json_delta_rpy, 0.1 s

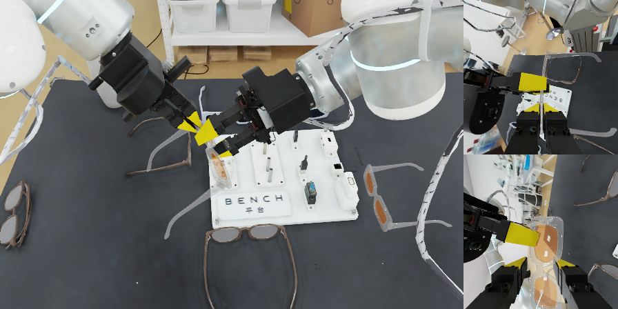R 520 65 232, -32 87 -37, 14 -35 -93, 40. L 558 91 243, -10 -63 -77, -32 75 -58, 4. Camera 110 35 685, 65 -1 -76, -1 -100 0

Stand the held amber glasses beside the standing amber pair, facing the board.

{"right": {"position": {"x": 0.2, "y": 0.5, "z": 0.3}, "grip": 0.51}, "left": {"position": {"x": -0.6, "y": -0.8, "z": -0.5}, "grip": 0.00}}
